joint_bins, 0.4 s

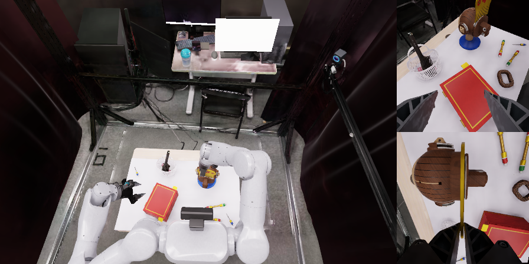R joints 35 -88 -62 -93 -76 -23 -26, 413 -6 301, 3 19 -98, -99 15 0, 3. L joints -32 36 37 -119 -26 24 -67, 270 319 333, 37 -55 -75, -82 -57 0, 58. Camera -105 -16 1518, 54 3 -84, 4 -100 -1

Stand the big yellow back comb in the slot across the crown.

125 127 127 129 128 129 130 0 128 128 128 128 128 128 128 188
